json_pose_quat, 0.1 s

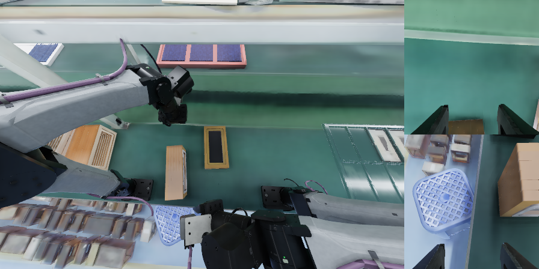R -64 28 136, -9 65 -76, 99 13 0, 40. L 281 136 126, 12 1 -99, 7 -100 0, 35. Camera 57 9 568, 35 4 -94, 5 -100 -2
{"right": {"position": [-0.064, 0.028, 0.136], "rotation": [0.264, -0.618, -0.704, -0.230], "gripper": 0.040}, "left": {"position": [0.281, 0.136, 0.126], "rotation": [0.002, -0.998, -0.034, -0.060], "gripper": 0.035}}

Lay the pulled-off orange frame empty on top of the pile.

{"right": {"position": [-0.064, 0.027, 0.136], "rotation": [0.263, -0.618, -0.705, -0.229]}, "left": {"position": [0.277, 0.138, 0.129], "rotation": [-0.001, -0.997, -0.033, -0.064], "gripper": 0.036}}
